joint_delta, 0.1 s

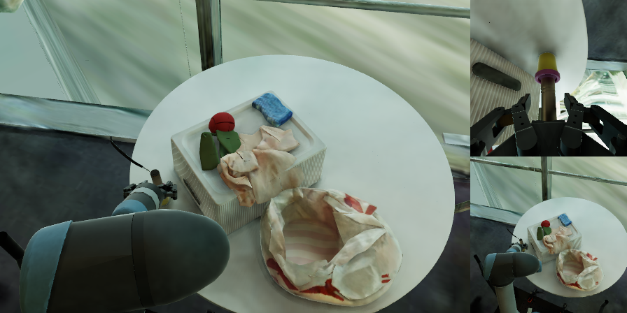R joints -149 -63 129 -203 -98 188, 460 394 103, 69 25 -68, -34 94 0, 55. Camera -9 -14 1034, 55 21 -81, 36 -93 0

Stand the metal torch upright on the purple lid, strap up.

R514399554547490510501
